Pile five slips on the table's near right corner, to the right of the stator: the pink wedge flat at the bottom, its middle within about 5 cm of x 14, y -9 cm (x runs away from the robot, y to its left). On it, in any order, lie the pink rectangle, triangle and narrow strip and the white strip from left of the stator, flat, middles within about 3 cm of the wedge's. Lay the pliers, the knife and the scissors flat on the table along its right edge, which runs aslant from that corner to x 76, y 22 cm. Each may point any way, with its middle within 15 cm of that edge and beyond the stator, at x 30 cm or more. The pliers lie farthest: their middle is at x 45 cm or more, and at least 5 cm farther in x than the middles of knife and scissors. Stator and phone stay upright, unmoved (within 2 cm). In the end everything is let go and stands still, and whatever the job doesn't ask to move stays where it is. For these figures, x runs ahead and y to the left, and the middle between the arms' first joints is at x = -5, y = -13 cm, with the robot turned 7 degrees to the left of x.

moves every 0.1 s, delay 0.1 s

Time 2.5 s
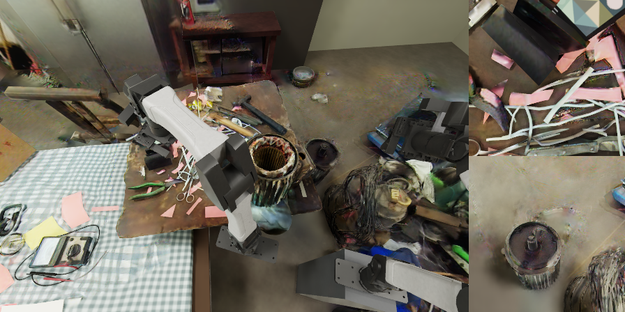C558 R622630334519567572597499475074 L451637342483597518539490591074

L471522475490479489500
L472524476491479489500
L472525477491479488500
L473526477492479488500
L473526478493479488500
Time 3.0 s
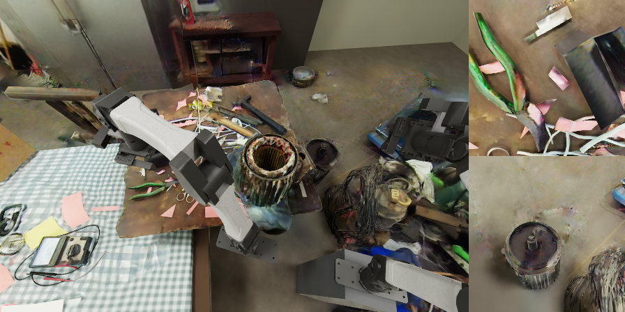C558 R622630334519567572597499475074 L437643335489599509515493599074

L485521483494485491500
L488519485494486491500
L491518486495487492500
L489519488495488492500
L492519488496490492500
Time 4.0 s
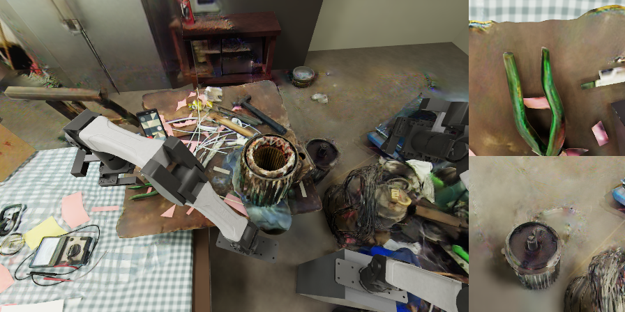C558 R622630334519567572597499475074 L424652328496600502488497599074

L499515491497494493500
L499514492497494494500
L500513494497495494500
L502512495497496494500
L503511496497497494500
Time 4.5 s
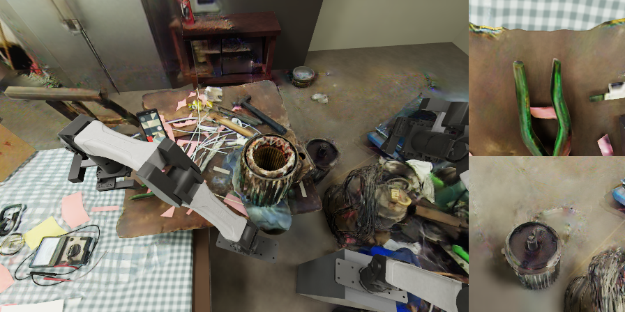C558 R622630334519567572597499475074 L422653327497600502484498599074

L505511496497498494500
L505510496497498495500
L505510496497498495500
L504509496497499495500
L503507496498499496500
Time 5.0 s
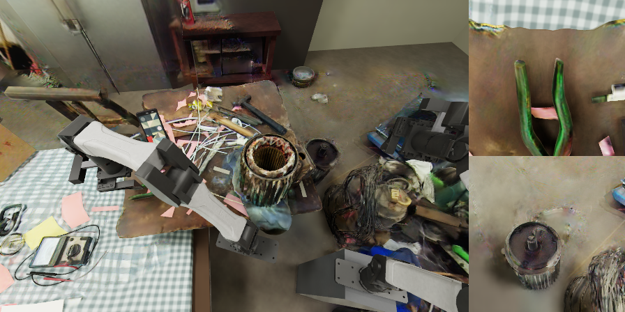C558 R622630334519567572597499475074 L423655326502600500482501598074

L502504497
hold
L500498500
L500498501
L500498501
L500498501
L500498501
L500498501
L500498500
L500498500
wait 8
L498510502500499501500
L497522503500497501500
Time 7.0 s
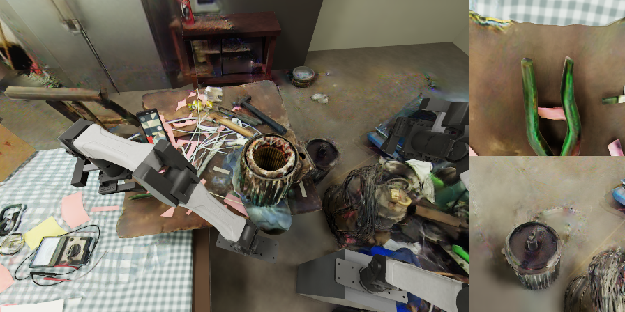C558 R622630334519567572597499475074 L423656326503600499482502598074

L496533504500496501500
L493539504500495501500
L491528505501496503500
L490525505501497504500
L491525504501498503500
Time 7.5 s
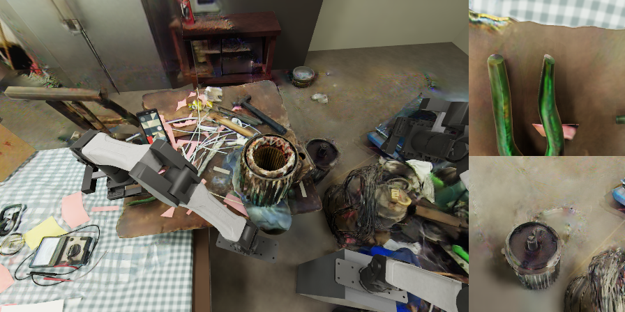C558 R622630334519567572597499475074 L423668326503600499478502597074

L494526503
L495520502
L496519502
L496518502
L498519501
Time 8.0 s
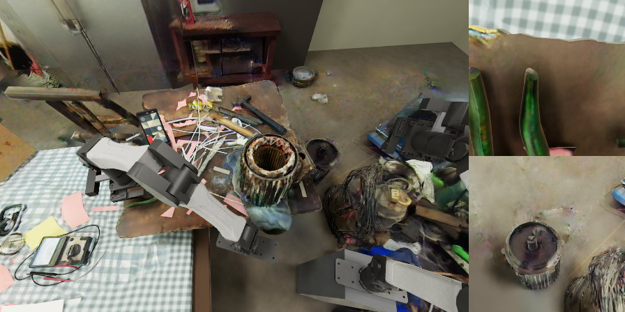C558 R622630334519567572597499475074 L422672326501600499477501597074

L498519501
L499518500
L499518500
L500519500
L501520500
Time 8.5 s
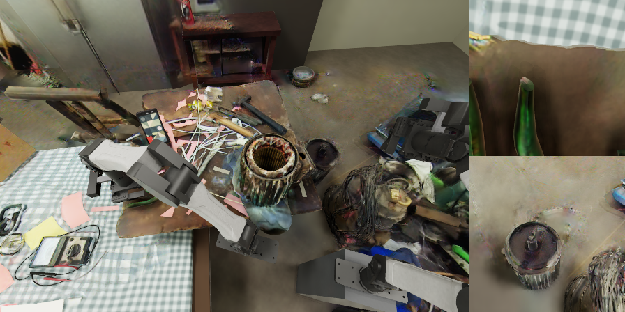C558 R622630334519567572597499475074 L422674327500600500477500597074

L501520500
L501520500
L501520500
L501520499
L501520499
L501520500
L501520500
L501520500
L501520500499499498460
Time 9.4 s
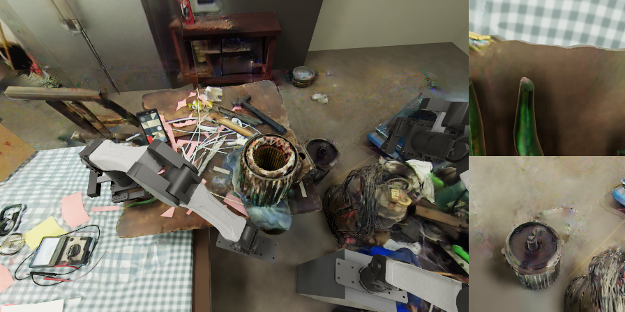C558 R622630334519567572597499475074 L422675326500600499477501597068

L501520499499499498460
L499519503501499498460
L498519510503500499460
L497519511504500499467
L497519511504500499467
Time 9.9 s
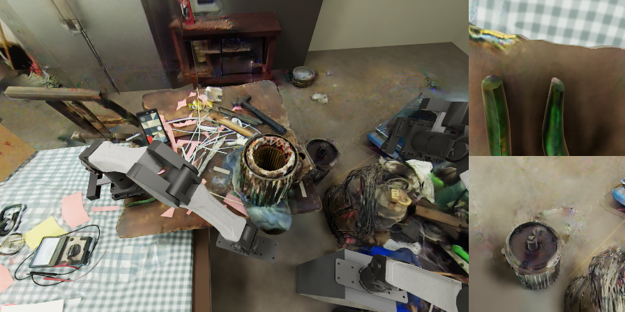C558 R622630334519567572597499475074 L423674323501600495476505597032

L497520511503500499468
L497520511503500499490
L497520511503500499490
L497520511503500499490
L497520511503500499490
L497520511503500499490
L497520511503500499490
L497520511503500499490
L497520511503500499490
L497520511503500499490
L497520511503500499540
L497520511503500499540
L497520510503500499540
L500520502500500497520
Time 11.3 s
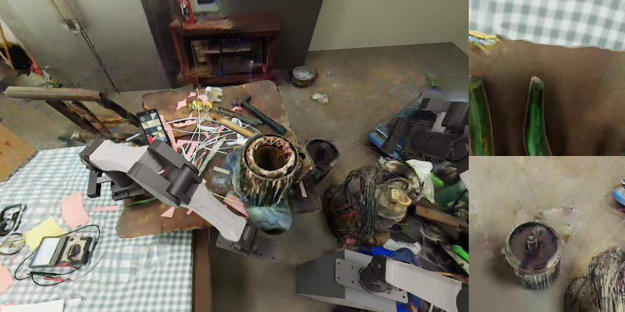C558 R622630334519567572597499475074 L421674329498600502477498597073

L504521494497500495500
L504521493497500495500
L504521493497500495500
L503521493497500495500
L503512493497500496500
L502503493497500496500
L502490494496500497500
L501477494496500499500
L500465494496500502500
L502460493495500504500
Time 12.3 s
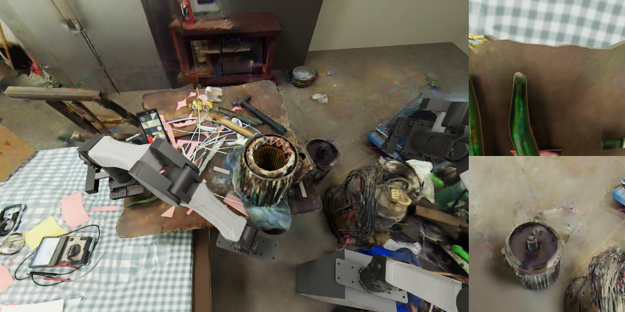C558 R622630334519567572597499475074 L420669329497600501477498597074

L504455492495499506500
L505448493495499509500
L504458495496499507500
L504472496497499505500
L504488495497499501500
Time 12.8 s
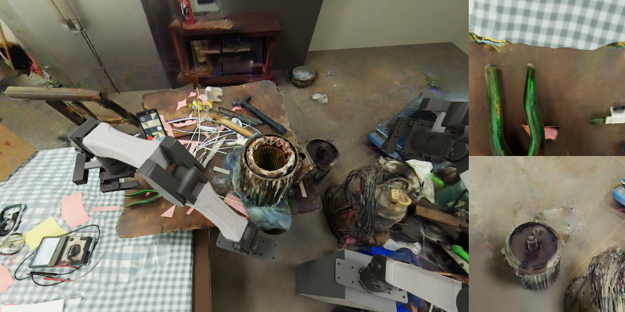C558 R622630334519567572597499475074 L420656328488599499477499597074

L504496494497499499500
L504496495497500499500
L504496495
L503496497
L501496499
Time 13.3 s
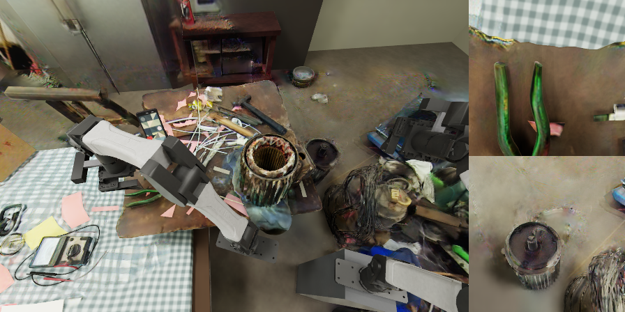C558 R622630334519567572597499475074 L421656326489599496476502597074

L500496500
L499497501
L499498501
L499499501
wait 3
L498511495501499497500
L496523490502499493500
L496534486503498491500
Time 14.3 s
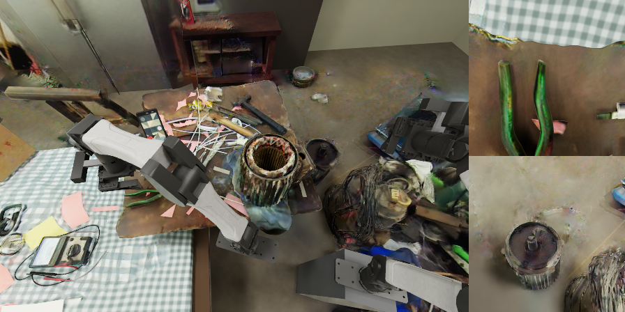C558 R622630334519567572597499475074 L420655326489599496475501597074

L497546482503498488500
L500554485502500487500
L501554491502501489500
L502547497502502491500
L501539500502502494500
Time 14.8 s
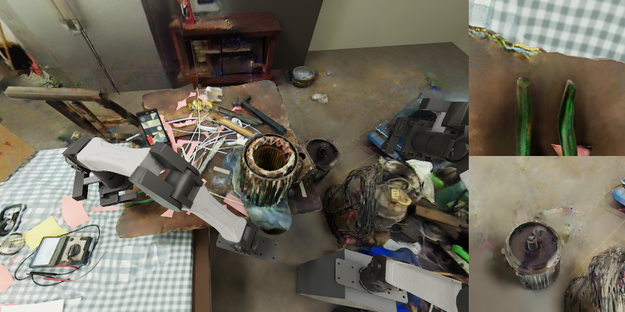C558 R622630334519567572597499475074 L420667320498600497473502596074

L500534501502502496500
L502532500502501496500
L503531499501501495500
L503529499501501495500
L503528498500501495500
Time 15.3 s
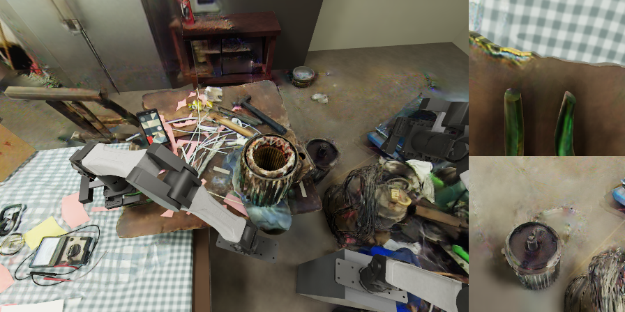C558 R622630334519567572597499475074 L419671321497600499473500596074

L505529498500501495500
L506530497500501494500
L506528497500501494500
L505524497500501494500
L506522497500501494500
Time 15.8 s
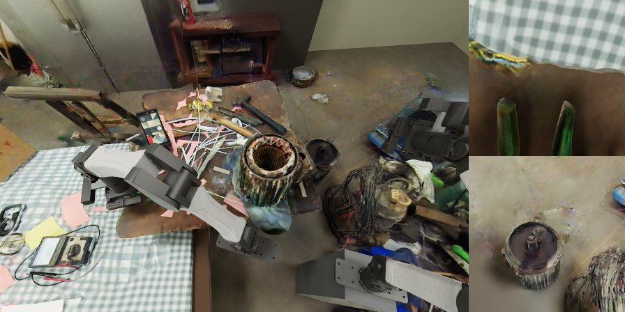C558 R622630334519567572597499475074 L419674321497600499473500596074

L506521497500501494500
L507520497500501494500
L507521497500501494500
L507518496500501495500
L504511497500500497500
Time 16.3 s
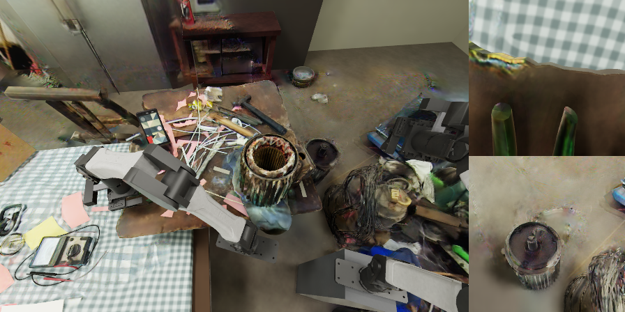C558 R622630334519567572597499475074 L421679321502600499474502597074

L500503499
L497498501
L498498501
L499498501
L499498501
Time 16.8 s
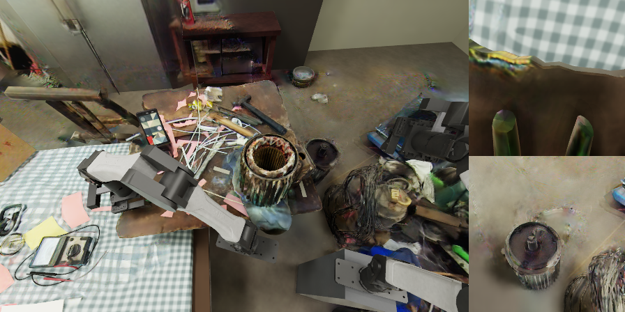C558 R622630334519567572597499475074 L420680320502600499474501597074

L499498500
L500498500
L499498500
L499498500
L500498500
L499498500
L500498500
L500498500
L500498500
L500498500
hold
L500498500
L500498500500500500460
L499498500500500500460
L499498500500500500460
L499498501500500500460
L499498501500500500460
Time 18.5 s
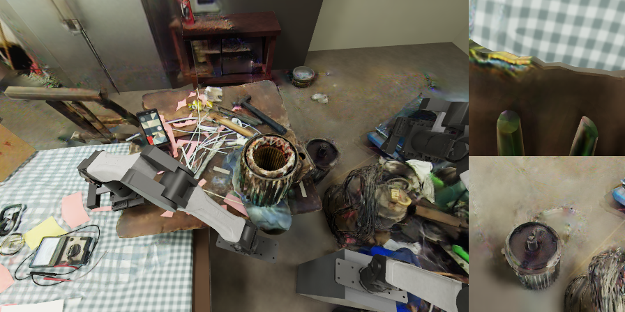C558 R622630334519567572597499475074 L420680320502600499474501597057

L499498501500500500460
L499499501
hold
hold
hold
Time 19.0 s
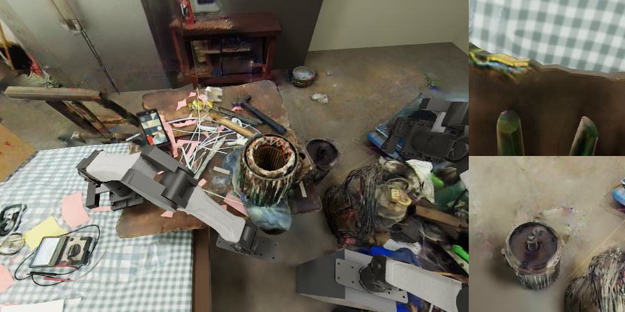C558 R622630334519567572597499475069 L420679320501600499474501597057

R500500500500500500484 L501490501
R500500500500500500484 L503481503500501500490
R500500500500500500494 L508470509500502500490
R500500500500500500507 L515464513500503500490
L524460518499505500490
L529457522500505501490
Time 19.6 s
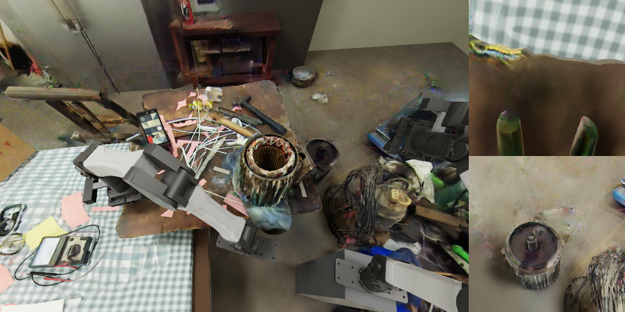C558 R622630334519567572597499475058 L423671325502600498478502598057

L532458522500505502490
L533461521500504502490
L535466520500504501490
L537471520499505500490
L539476519499505500490
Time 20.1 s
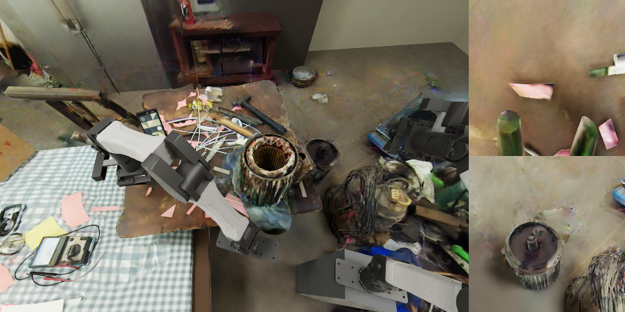C558 R622630334519567572597499475058 L434660334501600499486501599057

L540478519499505500490
L542481517499505500490
L544484516498505499490
L545489515498505498490
L545491515498505497490
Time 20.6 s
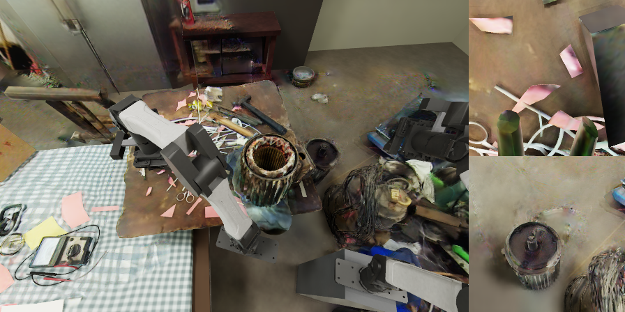C558 R622630334519567572597499475058 L451653344500600498498502600057

L545494514498505498490
L545494514498505498490
L545495515499506498490
L544495515499506499490
L544497515500505499490
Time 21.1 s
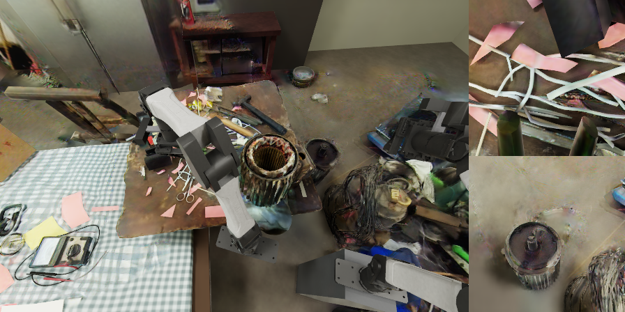C558 R622630334519567572597499475058 L468652352502600496510504599057

L545497514500505499490
L545497514501505499490
L544497514502505499490
L544498514503505499490
L544498516503505499490
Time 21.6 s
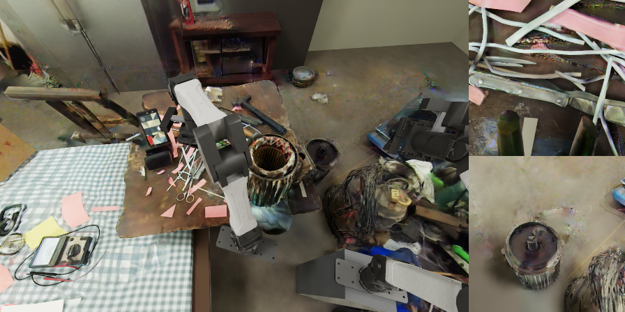C558 R622630334519567572597499475058 L483651358501600495520505598057

R494502505500492499500 L544498517505505499490
R488504509499484497500 L544498518506505499490
R483506514499476495500 L543497519507505498490
R480507518500472495500 L543497518507505498490
R477505520502470495500 L544497517507504498490
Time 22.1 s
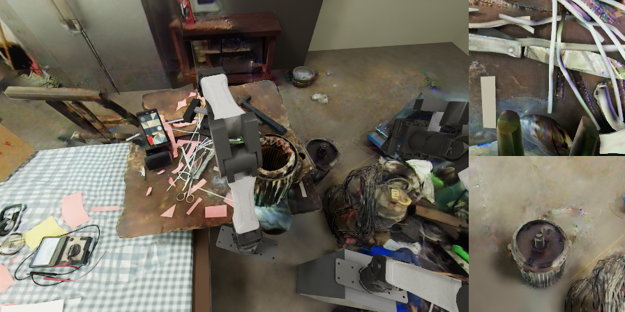C558 R619633337508568573600496493058 L502651365501600499532501595057

R477502520503469494500 L544496518508504498490
R476501521505469494500 L545496519509504497490
R475500521506469494500 L545496519509504497490
R474501521507469494500 L545495519510504497490
R474500521508469494500 L545495519510504496490
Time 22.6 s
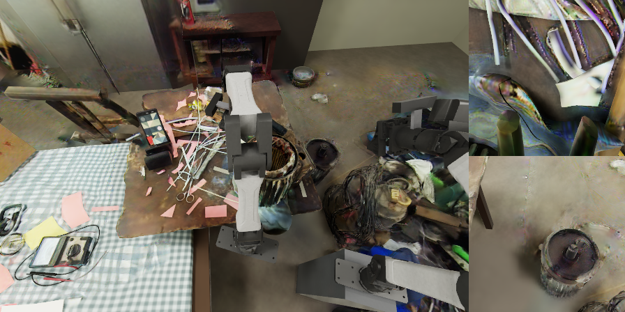C558 R612634342488566574597491524058 L518651370502600505540495592057

R473500521509469495500 L546494519510504496490
R473499522510469495500 L546494520511504495490
R472499522511469495500 L547493520511504495490
R470499522512469495500 L548493520511504494490
R469499522513470496500 L548492519511503494490
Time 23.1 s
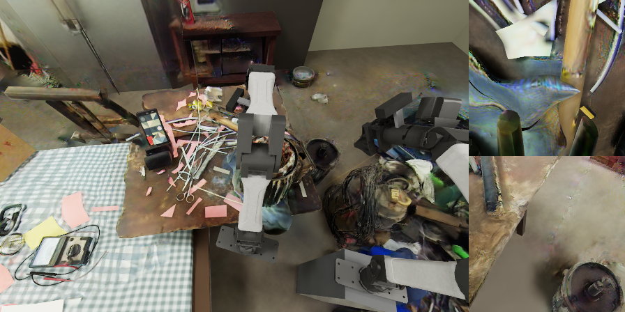C558 R603636350463561570580481558058 L538650374506599514548485586057

R468499521514471496500 L548494518510503493490
R476497517511478497500 L534496516508501494490
R477498516511481498500 L531496515507501494490
R478499516510483498500 L529498514507501494490
R478501516510483498500 L529498514507501495490
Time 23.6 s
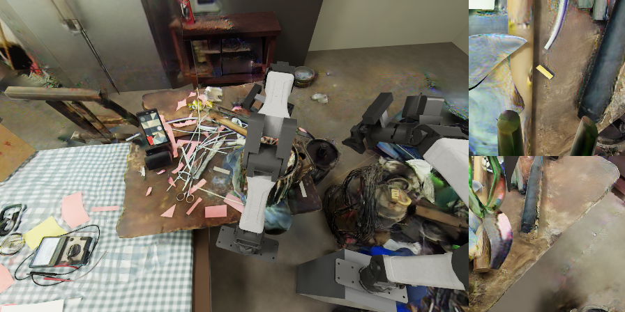C558 R595637355448555566563472573058 L549648376510597521551477583057

R481502513508486499500 L527499512506502495490
R484501512507489499500 L525500511505502495490
R487501511506492500500 L521500511504501495490
R488502510504494500500 L518499511504500495490
R489503509503495500500 L518499511504500495490
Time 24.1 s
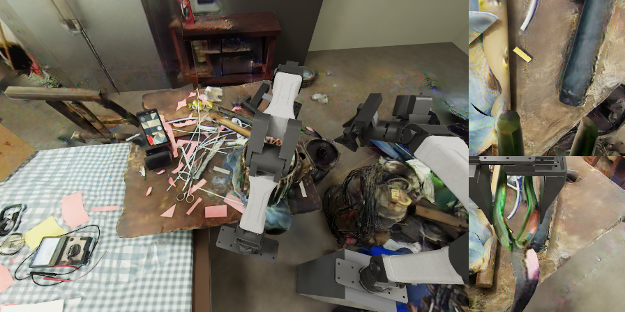C558 R590638359443552563555467577058 L555648376513597523553474581057

R490504508502495500500 L518498510504501495490
R490504508503495500500 L519498510504501496490
R490504508503495500500 L519498510504501496490
R492502507503496500500 L516499509504500496490
R493502505502497500500 L512500509504500496490
